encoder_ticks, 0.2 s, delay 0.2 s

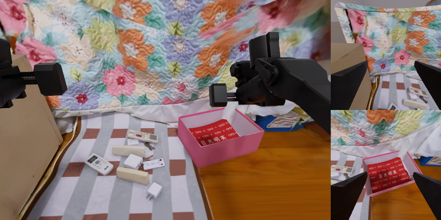R joints 1 70 74 -45 0 0, 352 -247 291, 76 0 -64, 0 -100 0, 86. L joints 4 44 64 -27 -1 0, 277 270 417, 99 8 -11, 8 -100 -1, 86. Camera -121 -22 569, 84 -2 -55, -3 -100 0
2054,2842,2894,1541,2048,2051,86,2093,2546,2780,1744,2037,2049,86

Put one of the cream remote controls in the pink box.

2054,2842,2894,1541,2048,2051,86,2108,2480,2761,1780,2050,2048,86
